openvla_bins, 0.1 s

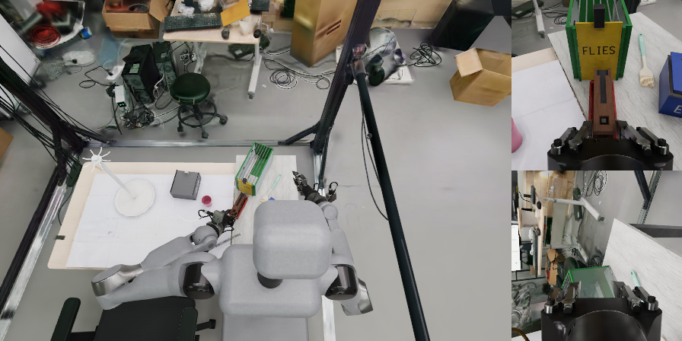R 187 24 1351, -35 -51 79, 19 78 59, 45. L -109 204 1368, 32 -23 92, 90 38 -22, 30. Camera 1365, -1 -47 -88

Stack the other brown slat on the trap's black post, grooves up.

128 128 128 128 128 128 129 128 129 129 128 128 128 53
